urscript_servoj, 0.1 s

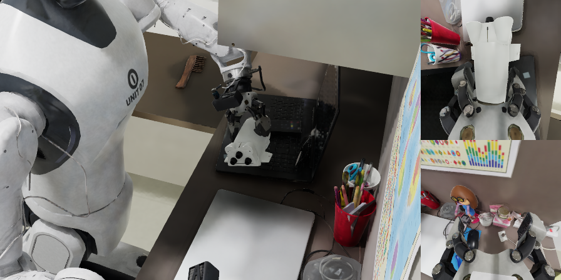R joints -85 -76 122 -127 -50 -27 60, 459 -347 276, 94 25 -25, 25 -97 1, 120. L joints 139 -32 -122 -124 103 -44 16, 282 301 116, 40 -57 -71, -87 -1 -49, 74. Camera 536 -710 967, -26 72 -64, 94 34 0
servoj([-1.4919, -1.3352, 2.1218, -2.2246, -0.8652, -0.4637, 1.0527]) # right
rq_move(0) # right
servoj([2.4310, -0.5558, -2.1367, -2.1648, 1.7894, -0.7701, 0.2772]) # left
rq_move(99) # left

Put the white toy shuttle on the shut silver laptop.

servoj([2.2104, -0.4590, -1.8834, -2.2227, 1.6016, -0.7228, -0.0013]) # left
rq_move(184) # left
